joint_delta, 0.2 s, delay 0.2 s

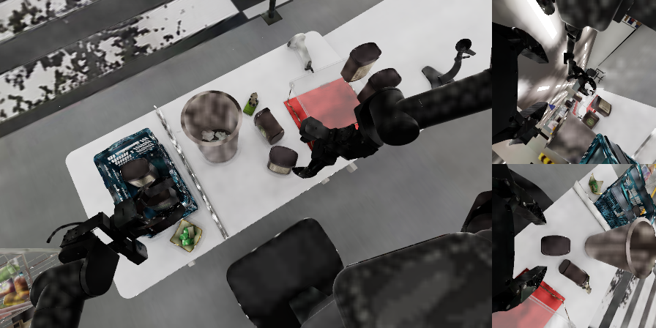R joints 82 -111 -48 -129 -90 24 -25, 359 -184 145, 38 32 -87, 64 -77 0, 97. L joints -59 70 -82 -91 -91 -8 71, 400 165 344, -3 -100 0, 82 -3 -57, 96. Camera 208 104 956, 25 -16 -95, -54 -84 0

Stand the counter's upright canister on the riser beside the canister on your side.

R515484500511500483488500 L500500500500500500500501
